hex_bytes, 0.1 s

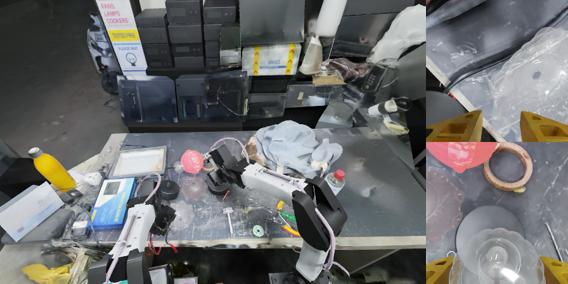R 5 694 502, -23 78 59, 81 -19 56, 52. L -200 770 314, 10 98 18, 48 -20 85, 26. Camera 842, -2 71 70, 100 3 0

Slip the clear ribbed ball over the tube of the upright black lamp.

7F38048208008008008418057FE833800800800B8A
